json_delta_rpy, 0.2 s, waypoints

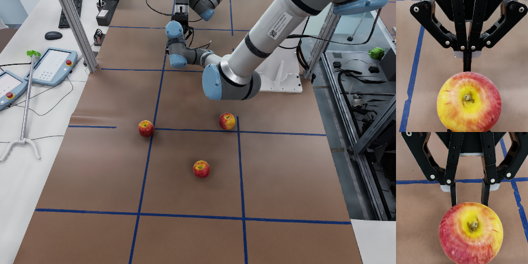R 506 -175 46, 1 50 -87, 100 -3 0, 0. L 508 -79 48, -1 -50 -87, -100 2 1, 39. Camera 375 1112 1006, 2 -58 -82, -100 -3 0

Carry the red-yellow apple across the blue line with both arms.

{"right": {"position": {"x": -2.5, "y": 2.8, "z": -5.0}, "rotation": {"roll": 0.5, "pitch": 0.1, "yaw": 0.4}}, "left": {"position": {"x": -0.2, "y": -3.3, "z": -4.0}, "rotation": {"roll": 0.0, "pitch": -0.3, "yaw": -0.2}}}
